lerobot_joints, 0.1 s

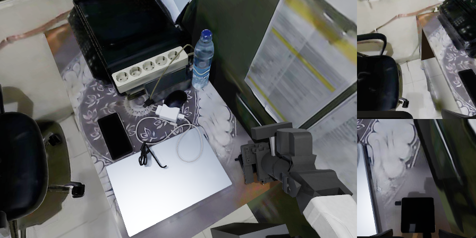R joints -9 63 37 -34 -5 -6, 228 -331 56, 50 1 -87, -2 -100 -2, 74. L joints 1 71 73 -41 0 0, 338 311 240, 78 2 -63, 2 -100 -1, 74. Camera 143 -79 699, 41 -9 -91, -22 -98 0
{"right_j1.pos": -8.8, "right_j2.pos": 63.2, "right_j3.pos": 36.9, "right_j4.pos": -34.1, "right_j5.pos": -4.7, "right_j6.pos": -6.5, "right_grip.pos": 100, "left_j1.pos": 1.0, "left_j2.pos": 70.8, "left_j3.pos": 73.0, "left_j4.pos": -41.0, "left_j5.pos": -0.3, "left_j6.pos": 0.3, "left_grip.pos": 100}

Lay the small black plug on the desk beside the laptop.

{"right_j1.pos": -3.0, "right_j2.pos": 63.5, "right_j3.pos": 47.8, "right_j4.pos": -38.8, "right_j5.pos": -2.9, "right_j6.pos": -2.9, "right_grip.pos": 83, "left_j1.pos": 1.0, "left_j2.pos": 70.8, "left_j3.pos": 73.0, "left_j4.pos": -41.0, "left_j5.pos": -0.3, "left_j6.pos": 0.3, "left_grip.pos": 100}
